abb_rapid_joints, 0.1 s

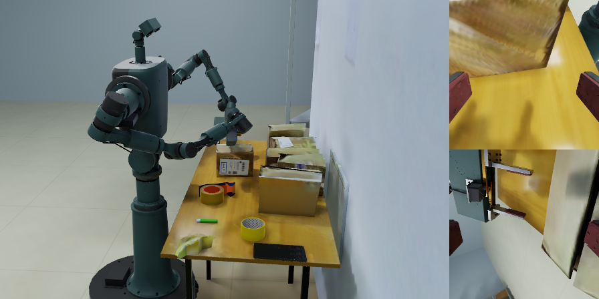R joints 148 -128 50 37 -122 64 37, 327 240 187, -15 80 -58, 12 -57 -81, 86. L joints -42 12 97 -110 13 -44 -45, 307 360 105, -1 -82 -57, -100 2 0, 72. Camera 521 -1775 850, -10 93 -34, 99 11 0
T_ROB_R: MoveAbsJ [148.1,-128.1,50.0,36.7,-121.5,63.6,36.6], vmax, fine, tool0;
T_ROB_R: g_MoveTo 86.0;
T_ROB_L: MoveAbsJ [-42.4,12.2,97.2,-110.2,12.8,-44.3,-44.7], vmax, fine, tool0;
T_ROB_L: g_MoveTo 71.9;

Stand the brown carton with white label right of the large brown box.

T_ROB_R: MoveAbsJ [147.9,-128.1,49.8,36.5,-121.7,63.2,36.2], vmax, fine, tool0;
T_ROB_L: g_MoveTo 71.5;
